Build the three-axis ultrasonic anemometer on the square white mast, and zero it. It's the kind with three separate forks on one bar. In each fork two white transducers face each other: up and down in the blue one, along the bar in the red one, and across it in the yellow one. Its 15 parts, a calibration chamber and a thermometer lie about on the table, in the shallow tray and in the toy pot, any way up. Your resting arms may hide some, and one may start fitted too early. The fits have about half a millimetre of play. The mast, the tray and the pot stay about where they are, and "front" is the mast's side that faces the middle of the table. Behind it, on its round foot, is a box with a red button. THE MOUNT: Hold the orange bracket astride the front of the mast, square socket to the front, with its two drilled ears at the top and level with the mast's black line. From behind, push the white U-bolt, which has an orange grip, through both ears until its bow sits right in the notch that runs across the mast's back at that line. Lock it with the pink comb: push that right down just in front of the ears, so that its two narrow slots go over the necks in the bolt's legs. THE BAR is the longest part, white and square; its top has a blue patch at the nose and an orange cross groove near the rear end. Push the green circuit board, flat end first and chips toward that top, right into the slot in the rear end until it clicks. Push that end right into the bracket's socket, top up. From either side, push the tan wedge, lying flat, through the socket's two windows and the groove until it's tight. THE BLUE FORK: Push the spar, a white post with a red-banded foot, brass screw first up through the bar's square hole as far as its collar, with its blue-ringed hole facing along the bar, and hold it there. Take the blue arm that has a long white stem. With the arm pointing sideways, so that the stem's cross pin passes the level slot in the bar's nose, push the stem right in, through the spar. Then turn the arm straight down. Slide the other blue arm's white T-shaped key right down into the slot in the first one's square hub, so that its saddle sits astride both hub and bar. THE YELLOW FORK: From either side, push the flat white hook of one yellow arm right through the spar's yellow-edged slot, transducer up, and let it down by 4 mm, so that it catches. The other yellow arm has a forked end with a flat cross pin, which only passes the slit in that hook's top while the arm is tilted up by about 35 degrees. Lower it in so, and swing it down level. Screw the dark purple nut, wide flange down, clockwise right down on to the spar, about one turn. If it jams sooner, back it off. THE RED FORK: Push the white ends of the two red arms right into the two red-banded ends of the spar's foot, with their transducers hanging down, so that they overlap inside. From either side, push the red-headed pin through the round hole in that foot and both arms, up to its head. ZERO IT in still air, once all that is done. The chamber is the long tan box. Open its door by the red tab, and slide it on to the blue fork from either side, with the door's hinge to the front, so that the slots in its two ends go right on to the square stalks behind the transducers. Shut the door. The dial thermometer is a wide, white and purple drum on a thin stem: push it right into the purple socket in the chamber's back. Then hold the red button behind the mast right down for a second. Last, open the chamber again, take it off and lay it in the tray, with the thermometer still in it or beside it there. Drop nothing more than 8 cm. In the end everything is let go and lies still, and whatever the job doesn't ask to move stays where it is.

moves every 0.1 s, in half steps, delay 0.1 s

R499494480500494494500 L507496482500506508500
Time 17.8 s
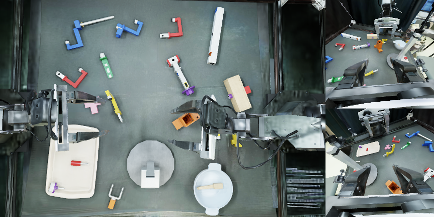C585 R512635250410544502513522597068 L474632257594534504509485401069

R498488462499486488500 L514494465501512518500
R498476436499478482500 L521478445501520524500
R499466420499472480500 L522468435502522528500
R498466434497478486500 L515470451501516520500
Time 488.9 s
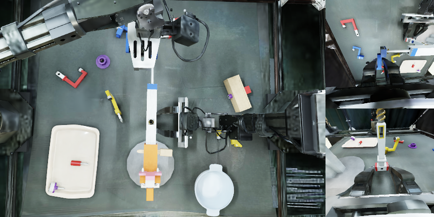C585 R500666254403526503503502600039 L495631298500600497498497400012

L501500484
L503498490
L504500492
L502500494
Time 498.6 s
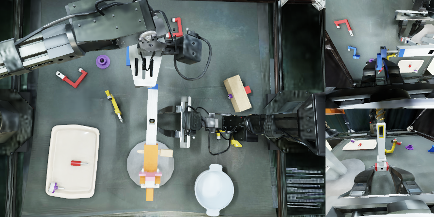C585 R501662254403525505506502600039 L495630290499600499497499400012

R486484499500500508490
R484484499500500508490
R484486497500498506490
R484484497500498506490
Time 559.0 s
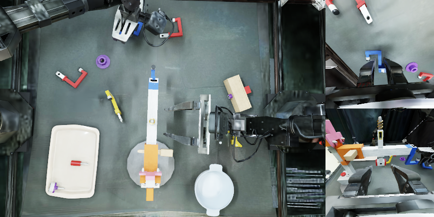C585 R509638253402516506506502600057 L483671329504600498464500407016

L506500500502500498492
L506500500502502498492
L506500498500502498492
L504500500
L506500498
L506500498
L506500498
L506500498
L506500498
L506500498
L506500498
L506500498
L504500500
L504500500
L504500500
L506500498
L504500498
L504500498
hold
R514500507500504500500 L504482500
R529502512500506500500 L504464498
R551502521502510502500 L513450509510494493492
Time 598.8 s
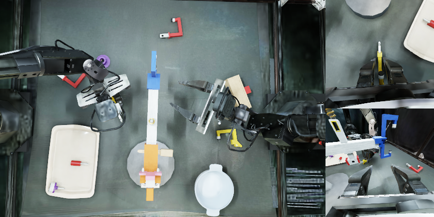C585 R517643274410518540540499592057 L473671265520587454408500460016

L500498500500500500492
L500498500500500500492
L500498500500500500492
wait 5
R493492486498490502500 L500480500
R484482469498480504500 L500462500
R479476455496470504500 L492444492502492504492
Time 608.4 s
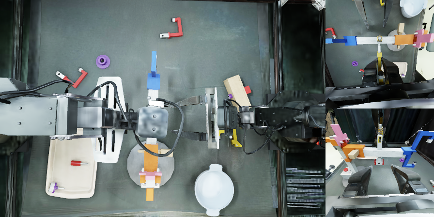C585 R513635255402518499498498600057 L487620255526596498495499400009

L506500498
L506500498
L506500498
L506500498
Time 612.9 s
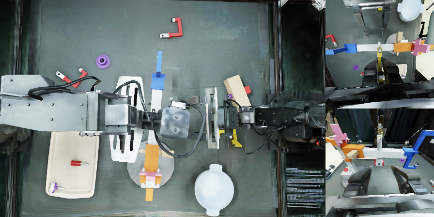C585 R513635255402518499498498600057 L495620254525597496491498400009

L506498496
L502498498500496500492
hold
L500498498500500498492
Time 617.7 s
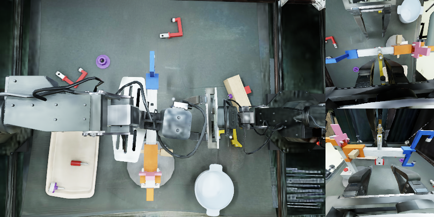C585 R513635255402518499498498600057 L496620254527596496491498400027

L494502500
L492502500
L492502500
L492504500
L494502500
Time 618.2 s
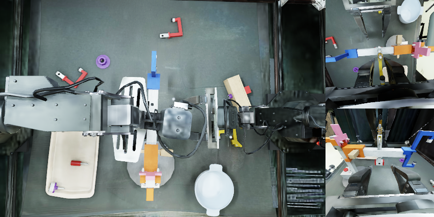C585 R513635255402518499498498600057 L496621254527596496491498400027

L496500500
L496498500
hold
hold
L496500500
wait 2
R502506500510498491478 L494482500
R504510500517498483478 L488464501
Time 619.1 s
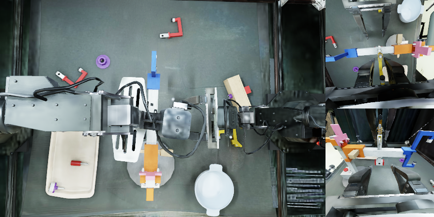C585 R513636255402519499498497600053 L496621254525597496491498400027

R508510498525496479487 L488440495502504496500
R508510494529492474500 L491424490504508492500
R509510489530490472500 L496422474509520487500
R513510489528488472500 L502426458515530483500
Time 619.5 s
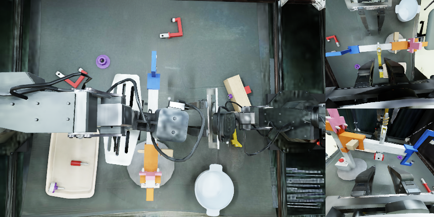C585 R516639256406533500494482598036 L493613254526597496488499401027

R515508485526486472500 L503428444517534479500
R519510487526486472500 L505430442517536477500
R521512485526482472500 L503430444517536475500
R523512483524482473500 L501432446517534477500
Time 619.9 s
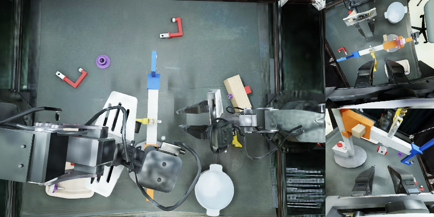C585 R519642255413549501482466592036 L493603245535594499468511406027

R525508483524480473500 L499428446517534475500
R527510480522478473500 L497430444517534475500
R531512482522478473500 L495428442519534475500
R531510484523478475500 L493426442519532475500
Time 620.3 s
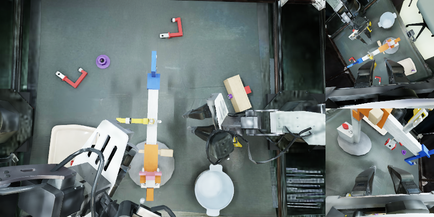C585 R525645253423564499463457582036 L493593236547589499451525416027

R533510484523476475500 L489426445517532475500
R535510484522474473500 L487426447515532475500
R537512484520472473500 L487434455513526477500
R539514484518474473500 L490442461511522479500
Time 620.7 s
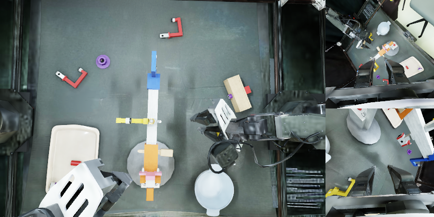C585 R532648251436577500444453569036 L490582227557582498440540431027

R541514484516472473500 L494462474505514486500
R543514481514470473500 L499476488502506492500
R543512481512470473500 L502486496
R547514481512470473500 L504490498
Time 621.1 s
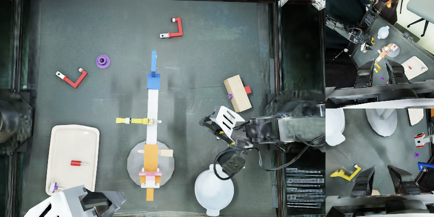C585 R540651250450587499426458552036 L489577224562578496438546437027

R549514479510470471500 L502492496
R551514479508468471500 L504492496
R551512481508468473500 L502494496
R551512481506468474500 L502494496
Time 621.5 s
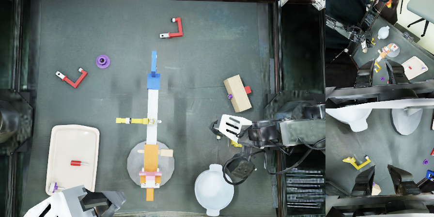C585 R550654247466594498411469533036 L489577224562578496438546437027

R553512481506466472500 L504494496
R553512483504466472500 L502494498
R535506486503478482500 L504494496
R529504488501482486500 L502494496
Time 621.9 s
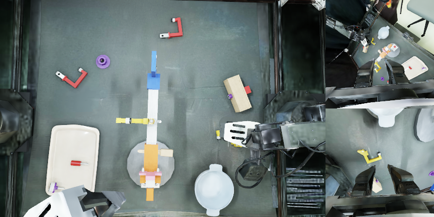C585 R559656245482598497403482514036 L489577224562578496438546437027

R529504488501480486500 L502494496
R531504488499480484500 L504496496
R529504488499484486500 L502494496
R523504491499488488500 L502494496
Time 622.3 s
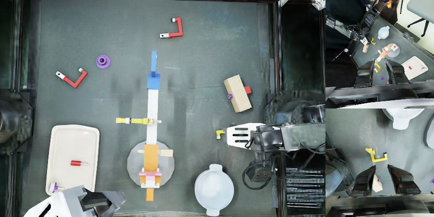C585 R563657244489599496401489503036 L489577224562578496438546437027

R521504491499488490500 L502494496
R524506493499488488500 L502494496
R522504493499488488500 L502494496
R524504493499488488500 L502494496
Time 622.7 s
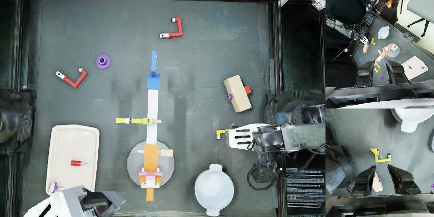C585 R566657244494600496400494496036 L489577224563578496438547437027

R518504493500492492500 L502496498
R512504493500496494500
R510504493
R508504494
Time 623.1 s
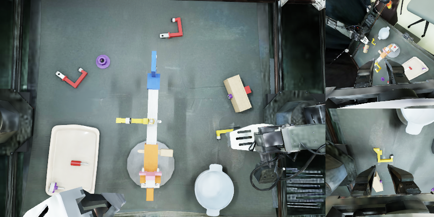C585 R568657243497600496400497493036 L489576223563577496438547437027

R506502496
R508504496
R508504496
R508504496
R508504496
R508504496
R506502496
R506502496
R506504496
R506504498
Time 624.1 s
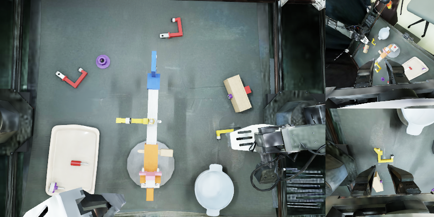C585 R568657243498600495400497493036 L489576223563577496438547437027

R506504496
R506516496
R508530496
R508538496
R510542493
R508538494500498496500
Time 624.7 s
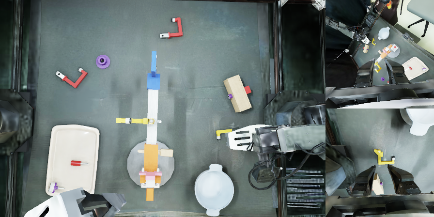C585 R568661243498600495400498493036 L489576223563577496438547437027

R508534494
R506528496
R506524496
R508524498
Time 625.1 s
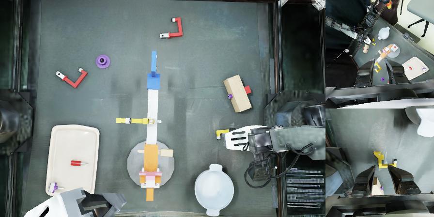C585 R568666242499600495400498492036 L489576223563577496438547437027

R508518496
R508518498
R506518498
R508516498
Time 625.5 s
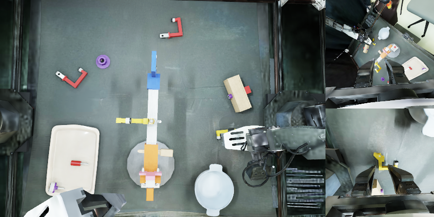C585 R568669242499600495400498492036 L489576223563577496438547437027

R506510498
R506506498
R508504498
R508504498
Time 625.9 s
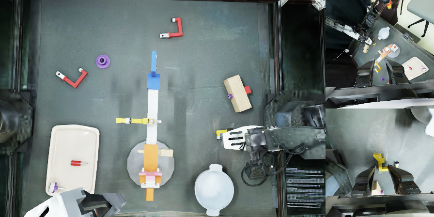C585 R568670242499600495400498492036 L489576223563577496438547437027

R508504498
R508504500
R508504500
R506504498
R504504498
R506504498
R506502498
R506502498
R506502498
R508504500
R508504500
R508504500
R506502498
R506502500
R506502498
R504502498
R504502500
R504502500
R506504500
R504502500
R506502500
R506502500
R506502500
R506502500
R504502500
R504502500
hold
R504502500
hold
R504502500502498498464
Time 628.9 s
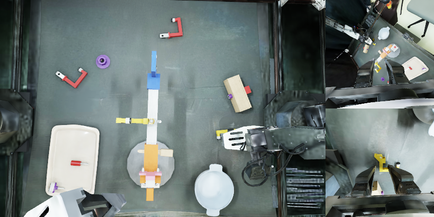C585 R569671242499600495400499492036 L489576223563577496438547437028

R502502500502498500464
R502502500502498500478
R502500500500500500491
R502500500500502498492
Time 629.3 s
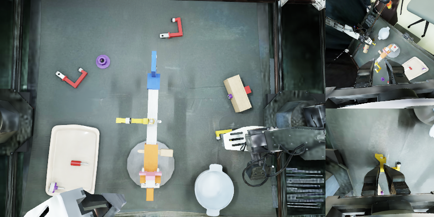C585 R569671242500600496400499491009 L489576223563577496438547437028

R502500500500502498492
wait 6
R500482500
R500464500
R491442488492500506492
R481430477485498513492
R468424462475498519492
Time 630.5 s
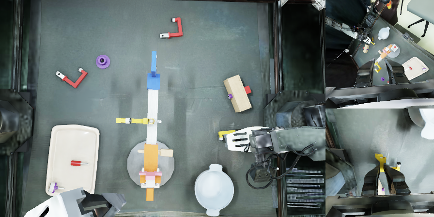C585 R570665240500600493400499492009 L489576223563577496438547437028

R459420454467498524492
R449416453466498528492
R441410453466498530492
R431404454468498534492
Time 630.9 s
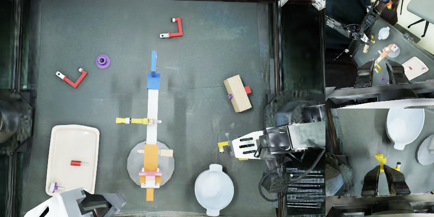C585 R564652233487596475402484490009 L489576223563577496438547437028

R423400456468496534492
R414398463470496534492
R408396467474498534492
R404398474476500531492
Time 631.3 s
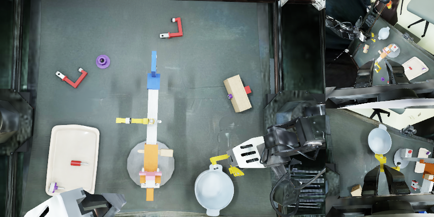C585 R552636226471586458407465492009 L489576223563577496438547437028

R403400478478500531492
R399402484480500531492
R397400488482500531492
R397400490482500531492
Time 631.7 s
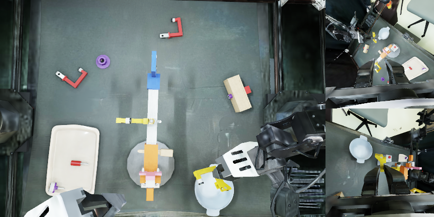C585 R536620221459574448414449495009 L489576223563577496438547437028

R395398494484500531492
R400398500484500531492
R402396502486500533492
R412404505488500529492
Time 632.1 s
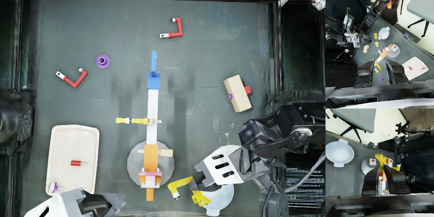C585 R520605220449562440424435498009 L489576223563577496438547437028

R422412503488500527492
R438426504489500523492
R450436505493502520492
R470454506495502514492
